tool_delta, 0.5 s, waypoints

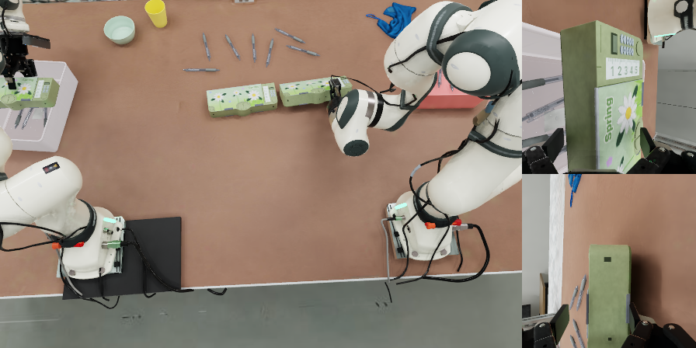R 252 1036 708, -2 50 87, 12 86 -49, 70. L -813 975 673, 2 57 -82, 1 -82 -57, 89. Camera 1105, 0 94 35, 100 0 0

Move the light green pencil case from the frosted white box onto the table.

R496531484499501498499 L498503512502499500500
